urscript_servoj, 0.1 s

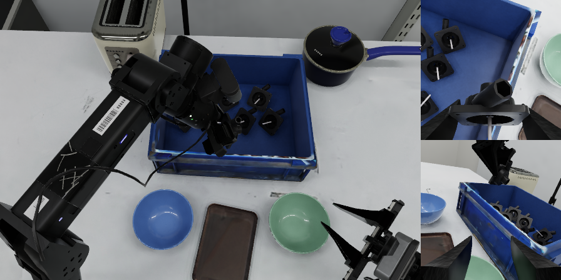R joints -10 18 20 -13 -62 -27, 191 -185 173, 60 79 -10, 79 -57 25, 39. L joints -29 111 116 -69 26 32, 350 8 200, 9 -57 -82, -93 -33 12, 54. Camera 41 32 776, 44 1 -90, 3 -100 0
servoj([-0.1778, 0.3199, 0.3503, -0.2186, -1.0841, -0.4777]) # right
rq_move(141) # right
servoj([-0.5144, 1.9346, 2.0225, -1.2106, 0.4469, 0.5511]) # left
rq_move(99) # left

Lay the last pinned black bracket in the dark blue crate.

servoj([-0.3257, 0.3094, 0.4543, -0.5188, -1.1491, -0.5775]) # right
rq_move(138) # right
servoj([-0.5088, 2.0995, 2.3026, -1.3484, 0.3366, 0.3929]) # left
rq_move(218) # left
